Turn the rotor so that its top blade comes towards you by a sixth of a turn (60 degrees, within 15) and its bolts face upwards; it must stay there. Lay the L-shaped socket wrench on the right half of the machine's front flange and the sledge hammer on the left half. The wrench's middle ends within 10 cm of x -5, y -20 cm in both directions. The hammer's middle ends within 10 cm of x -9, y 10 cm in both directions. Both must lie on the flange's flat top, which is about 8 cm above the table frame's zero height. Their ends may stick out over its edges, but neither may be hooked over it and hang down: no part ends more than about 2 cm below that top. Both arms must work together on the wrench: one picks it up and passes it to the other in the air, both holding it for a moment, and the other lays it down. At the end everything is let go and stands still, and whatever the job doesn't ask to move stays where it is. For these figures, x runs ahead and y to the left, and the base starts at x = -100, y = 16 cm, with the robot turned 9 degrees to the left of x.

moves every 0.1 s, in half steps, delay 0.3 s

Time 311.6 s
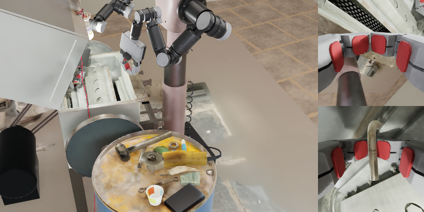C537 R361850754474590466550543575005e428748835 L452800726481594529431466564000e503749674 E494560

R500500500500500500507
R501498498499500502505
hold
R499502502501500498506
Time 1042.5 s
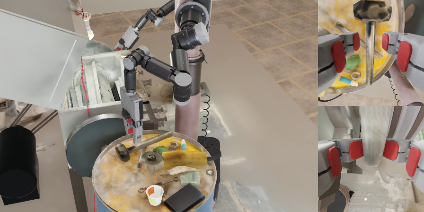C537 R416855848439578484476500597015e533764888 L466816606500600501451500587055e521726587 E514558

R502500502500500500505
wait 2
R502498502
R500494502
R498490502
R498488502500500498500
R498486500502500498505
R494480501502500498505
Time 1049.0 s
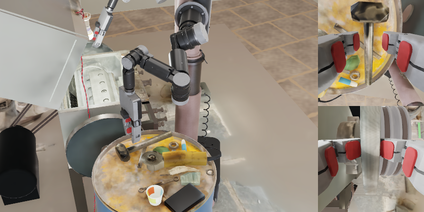C537 R385822841455588488476500597015e490731870 L464817607500600501452500588055e519726587 E514558

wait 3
R502500500
R504500501
R506502501
R508502501
R510502503500500502500
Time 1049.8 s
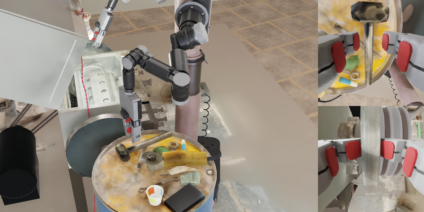C537 R385822840455588488476500597015e490731870 L464817607500600501452500588055e519726587 E514558

R512504504
R508504503
R507502505500498502505
R510502503
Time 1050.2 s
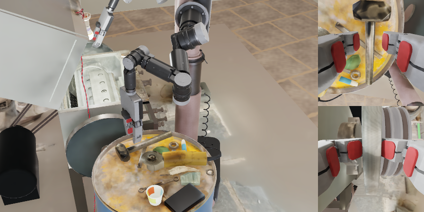C537 R386822840453588488476500597016e491733873 L465817606500600501451500587055e521726587 E514558

R510504503
R506502503
R506502503
R508502503
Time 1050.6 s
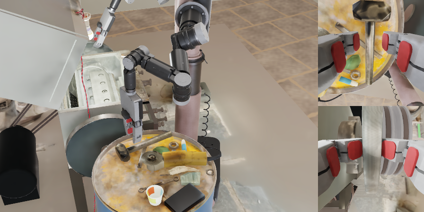C537 R387823840453587488476501597016e492735875 L465817606500600501452500587055e520726587 E514558

R508502503
R506502503500500502500
R506502503
R506504503
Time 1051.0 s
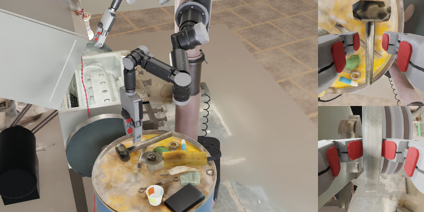C537 R389823841452587488476501597016e494736876 L465817606500600501452500587055e520726587 E514558

R506502503
R506502503
R504502503
R506502503
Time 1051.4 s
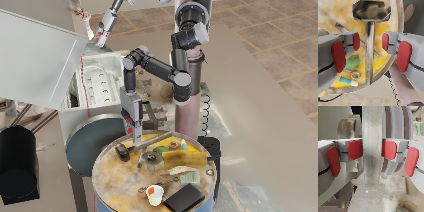C537 R390824841452587488476501597015e495737878 L465817606500600501452500587055e520726587 E514558

R506502503
R504502503e510512501
R504502503e510512501
R506502501500500502500
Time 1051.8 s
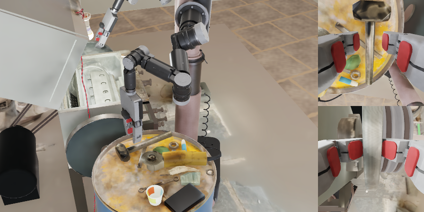C537 R390824841452587487476501597015e496738879 L465817606500600501452500587055e520726587 E514558

R504502503
R504502503
R504500503
hold
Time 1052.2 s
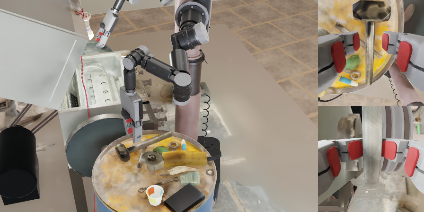C537 R391824841451586488476500597015e497740879 L465817606500600501452500587055e520726587 E514558

hold
hold
hold
R502498500500500500511
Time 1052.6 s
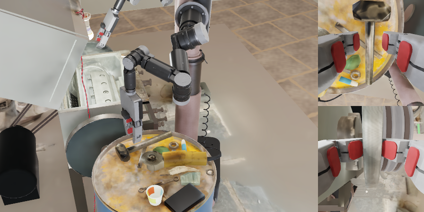C537 R392825842451586487476500597015e497740879 L465817606500600501452500587055e520726587 E514558

R504494501500500500511
R506492503500500500513
R506490503500500500517
R506490503500500500519
R504492503500500502517
R502494502500500502516
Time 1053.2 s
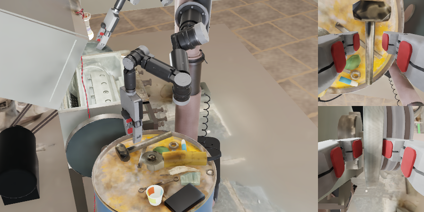C537 R393824842452587487475500597034e498740880 L465817606500600501452500587055e520726587 E514558

R502498502500502500513
hold
hold
hold
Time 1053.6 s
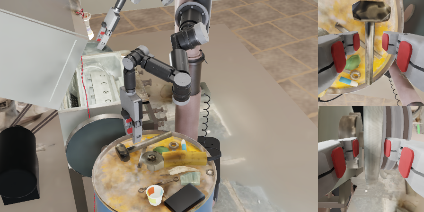C537 R394823842451586487475500597062e498740881 L465817606500600501452500588055e520726587 E514558

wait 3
R510486503
R517472506
R527452510500500498500
R537436511
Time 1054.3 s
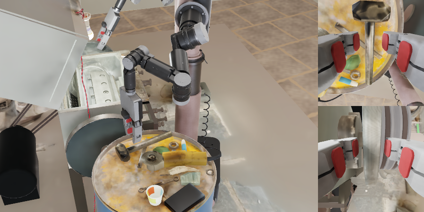C537 R394823842451586488476500597062e498740881 L465817606500600501452500588055e520726587 E514558

R537430513503500494500
R539432513504500488500
R535428511502500488500
R537430511504500488500
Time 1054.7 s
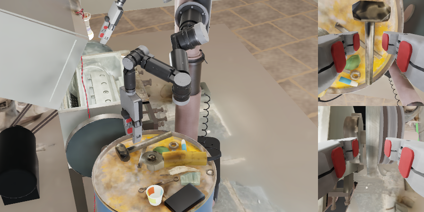C537 R401812844453588488476500597062e500735886 L465817606500600501452500588055e520726587 E514558

R517458506
R500488500
hold
hold
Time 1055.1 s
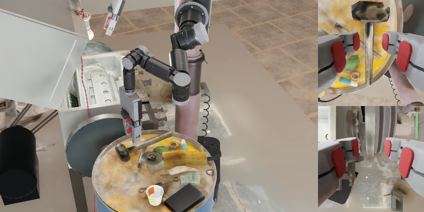C537 R409798847461592491476500597062e497725888 L465817607500600501452500588055e520726587 E514558

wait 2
L502506500
L504512501
L504520499
L506524499500498500500
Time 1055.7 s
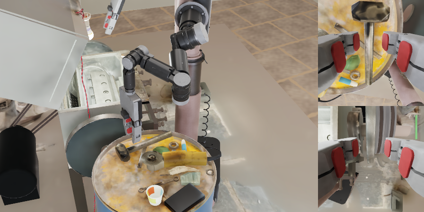C537 R409797847461592491476500597062e496725887 L464817606500600501452500588055e520726587 E514558

L508526499
L506526499
L506526499
L506526499500498500500
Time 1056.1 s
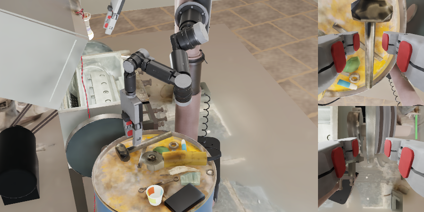C537 R409797847461592491476500597062e496725887 L465821606500600500451500587055e521728588 E514558

L504526499
L504526501e506494497
L504518501e504490497
L504518499
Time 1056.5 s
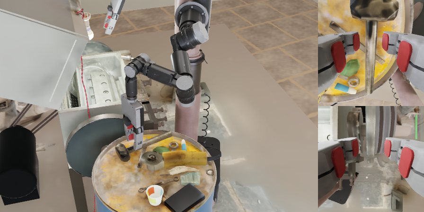C537 R409797847461592491476500597062e496725887 L466827606500600500450500587055e523730588 E514558

L500524498
L502516500
L502516500
L500524500
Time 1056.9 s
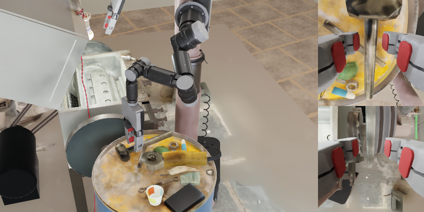C537 R409797847461592491476500597062e496725887 L466831606500600501451499587055e524730588 E514558

L502516500
L502506500500500500479
L500504500500500500479
L500504500500500500496
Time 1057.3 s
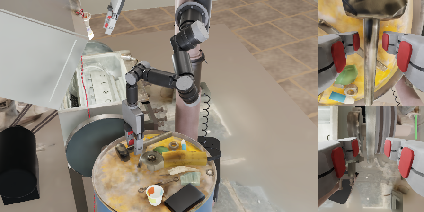C537 R409797847461592491476500597062e496725887 L466836606500600501451499587055e524730588 E514558

L500502498500500500493
L500504498500500500496
L500506500500500500493
L500506502500500500495
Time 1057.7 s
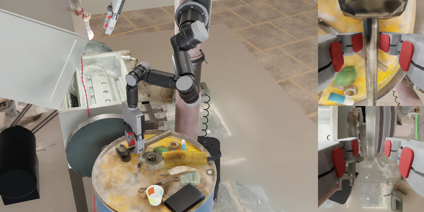C537 R409797847461592491476500597062e496725887 L467837606500600501450499587023e524730588 E514558

L500506500
L500504498500500500496
Le498488498
Le499488496
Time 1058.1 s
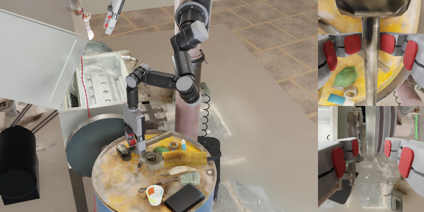C537 R409797847461592491476500597062e497725887 L468839606501600501450500587012e524731588 E514558

L500498498
L498494500
L498494502
L498492502
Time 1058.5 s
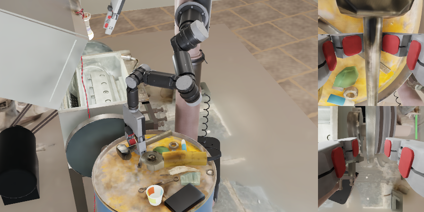C537 R409797847461592491476500597062e496725887 L468840606501600501450500587005e524729587 E514558

L498488500
L498474500
L498462500
L496452499
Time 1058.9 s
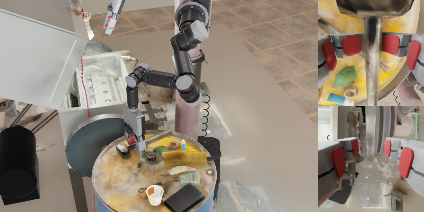C537 R409797847461592491476500597062e496725887 L468839606501600501450500587005e524729587 E514558

L496442499
L496438499
L494438501
L496440501
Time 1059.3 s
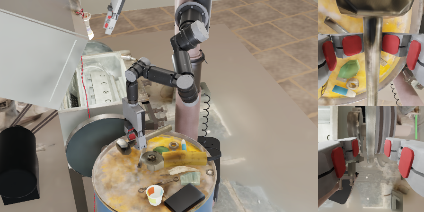C537 R409797847461592491476500597062e497725887 L468830606501600501450500586005e524728587 E514558

L496440499
L494464499
L494490499
hold
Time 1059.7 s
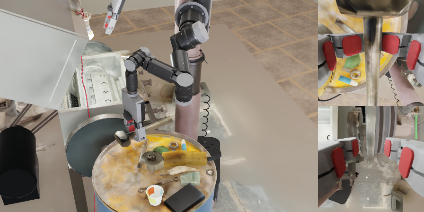C537 R409797847461592491476500597062e497725887 L468817606501600501450500587005e523726587 E514558

hold
L500498502e500500500
L499494508e498502502
L496490514504502501500e494506501
L493486519506504501500e492510503
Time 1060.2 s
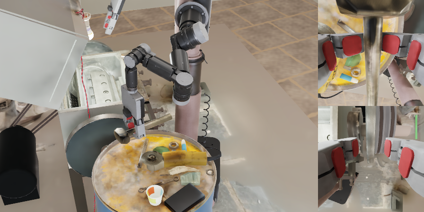C537 R409797847461592491476500597062e496725887 L467814606500600501450499587005e522726587 E514558

L491482525506504501500e485512504
L488478533508506501500e479514505
L485472538510510503500e475514507
L480466542510512503500e468512510
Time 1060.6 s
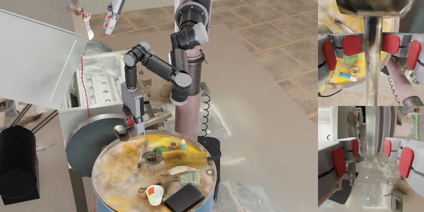C537 R409797847461592491476500597062e496725887 L467812609501600504452497588005e520727588 E514558

L480462544508514503500e460510511
L476456545507518505500e456506512
L476454541505520505500e454502514
L475448537503522506500e450498516
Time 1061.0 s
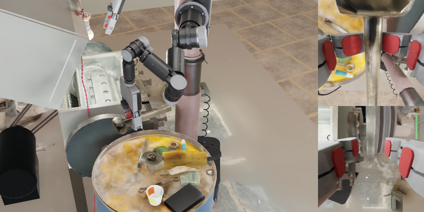C537 R409797847461592491476500597062e496725887 L464806617500600510458491590004e514730590 E514558

L475444533501524508500e450492516
L474444529499524510500e452486516
L473442521497524510500e451480518
L476442513495524509500e454474516
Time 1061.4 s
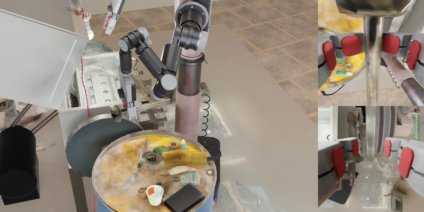C537 R409797847461592491476500597062e496725887 L460796625499599513474487596003e503730593 E514558

L477444509492522511500e460472515
L477448503493520511500e464472515
L480454499493518509500e470472512
L484462498491514507500e476474511
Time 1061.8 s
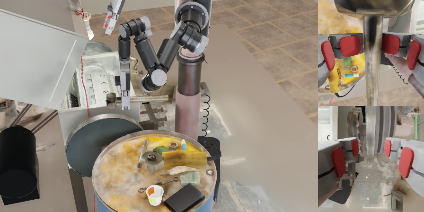C537 R409797847461592491476500597062e496725887 L455784629494599510493490599001e493726596 E514558

L488470498493508507500e483480508
L494482499498504504500e492490503
L498494498e498496502
hold
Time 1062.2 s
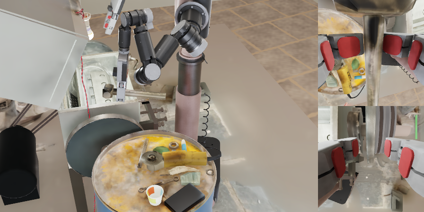C537 R409797847461592491476500597062e496725887 L452775629490599505505495600000e487721599 E514558

hold
hold
hold
L499502506500502500500e496502503
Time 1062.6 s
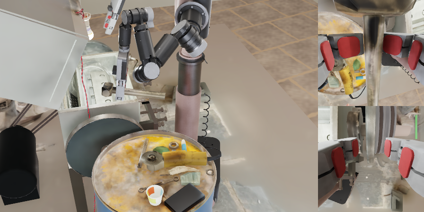C537 R409797847461592491476500597062e496725887 L451773628489599505507496600000e486720600 E514558

L497514522501508496500e486510512
L497528542503516492500e474520527
L496540564504524488500e464530542
L497548582504530486500e454536556
L501554599504536486500e452542570
L503556613502540488500e452544584
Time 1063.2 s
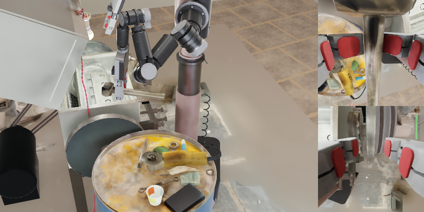C537 R409797847461592491476500597062e496725887 L451778635493600507515495599000e483723604 E514558

L510554624502546488500e455542599
L517550633501552490500e461540610
L520544640501552496500e470534617
L524534640500554500500e480528622
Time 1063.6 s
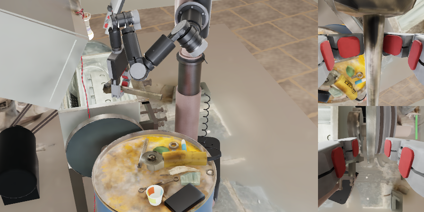C537 R409797847461592491476500597062e496725887 L451788653504600509537491593000e474731617 E514558

L530524639502554502500e490520624
L530512637503552506500e500512619
L529502629501548510500e507502614
L527494619502542512500e513496603
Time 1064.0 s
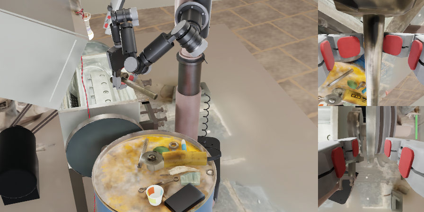C537 R409797847461592491476500597062e496725887 L455798683511599506570488571000e467738643 E514558

L525488602504538513500e517494587
L523484586505530511500e517492571
L518486563503522508500e514490550
L509490536501512506500e508494529
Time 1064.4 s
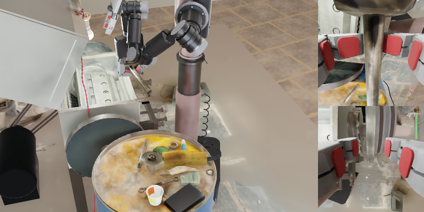C537 R409797847461592491476500597062e496725887 L460799710505600504591494541000e468739667 E514558

L502496512e503498510
hold
hold
hold
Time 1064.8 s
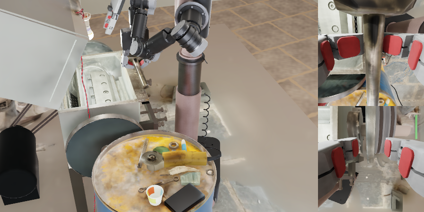C537 R409797847461592491476500597062e496725887 L464796724499600507597499524000e471738678 E514558

hold
L500512500
L498524500
L500522500
L498522500
L498526502
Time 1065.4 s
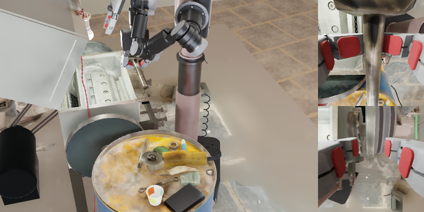C537 R409797847461592491476500597062e496725887 L464798724499600506597499525000e471739678 E514558

L498528502
L498526500
L498526500
L498528502e516522502
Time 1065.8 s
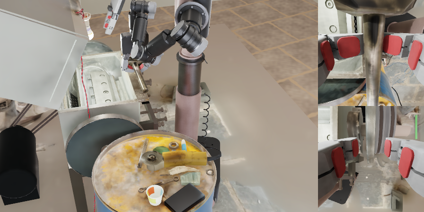C537 R409797847461592491476500597062e496725887 L463804725499600506597499525000e472742676 E514558

L500522502e517522506
L502522502
L498526500
L498526500
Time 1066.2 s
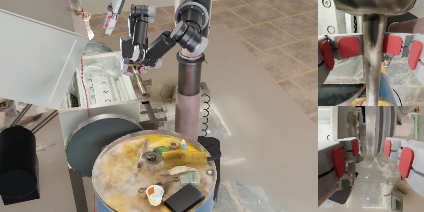C537 R409797847461592491476500597062e496725887 L463809725499600506597500525000e474746675 E514558

L500518500e515518506
L500516500e519520509
L504518503
L502520500
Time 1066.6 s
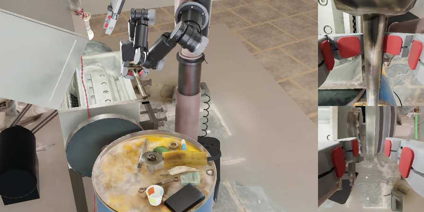C537 R409797847461592491476500597062e496725887 L462815725499600506597499525000e475749673 E514558

L500520500
L500510498500502500514
L500498498500502500510e514510514
L500494500500500500511e516508520
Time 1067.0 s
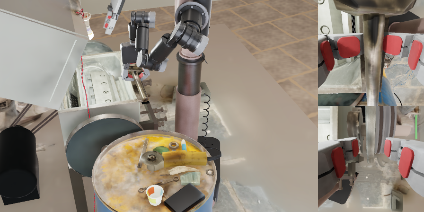C537 R409797847461592491476500597062e496725887 L462818725499600506597499525000e478752674 E514558

L504494503500498498508
L502492502500500500518
L500492500500500500513
L500490500500500500516
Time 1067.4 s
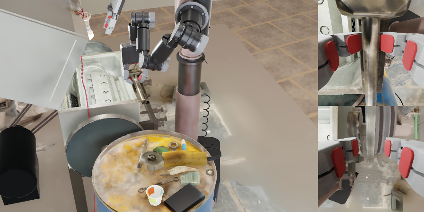C537 R409797847461592491476500597062e496725887 L462819725499600507597499524018e480753675 E514558

L500488500500500500518
L500488502500500500515
L500490500500500500514
L500478500
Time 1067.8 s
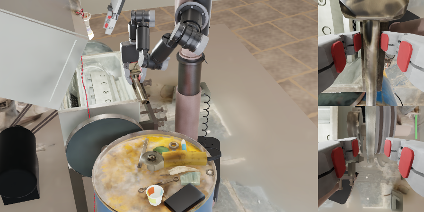C537 R409797847461592491476500597062e496725887 L462817726499600507597500524046e480752677 E514558

L500466500
L500450502
L500438502
L498436502
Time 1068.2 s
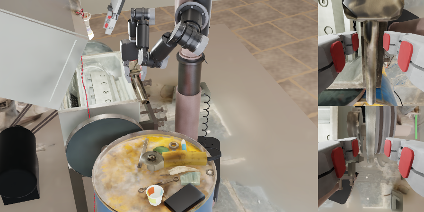C537 R409797847461592491476500597062e496725887 L462814725499600506597499524059e479751678 E514558

L499436504
L499462504e480468499
L500490502e484486486
L499500496
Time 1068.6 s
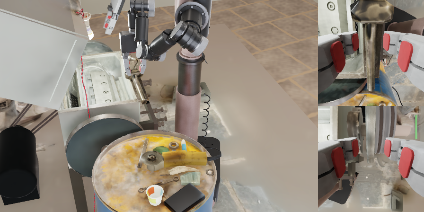C537 R409797847461592491476500597062e496725887 L462800726499600507597499524059e477744683 E514558

hold
hold
hold
hold
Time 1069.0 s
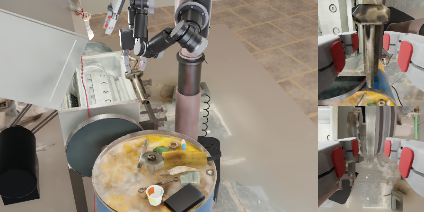C537 R409797847461592491476500597062e496725887 L462797726499600507597499524059e475740683 E514558

hold
hold
hold
hold
